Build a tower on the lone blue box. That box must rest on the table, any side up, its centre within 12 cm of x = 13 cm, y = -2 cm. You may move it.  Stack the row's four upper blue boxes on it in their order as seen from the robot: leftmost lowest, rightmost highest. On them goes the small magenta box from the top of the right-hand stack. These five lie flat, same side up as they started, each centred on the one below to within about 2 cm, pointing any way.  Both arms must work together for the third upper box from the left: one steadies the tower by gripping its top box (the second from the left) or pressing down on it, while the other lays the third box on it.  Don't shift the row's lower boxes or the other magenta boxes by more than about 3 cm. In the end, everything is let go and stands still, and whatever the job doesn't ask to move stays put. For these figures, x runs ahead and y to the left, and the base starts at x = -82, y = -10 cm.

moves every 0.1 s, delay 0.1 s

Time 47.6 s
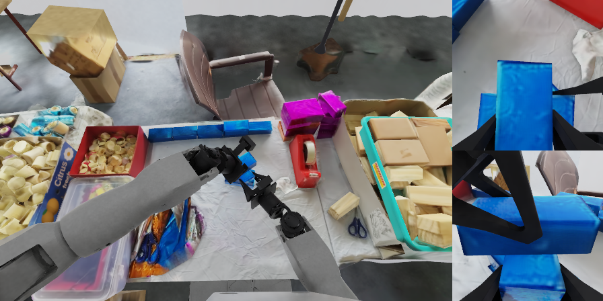C560 R514680327442517579581500559045e577646182 L512672332548581534558499419052e400621247 E500560

L496501500500500501521
L497502498
L499502498
hold
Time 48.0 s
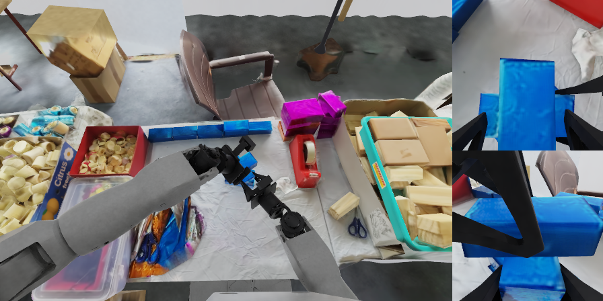C560 R514680327442517579581500559045e577646182 L511672332548581534559499419073e399620248 E500560

hold
L496492498
L493485495
R500498500500500500530 L489477494
R500498500500500500530 L488471496500501500500e479475508
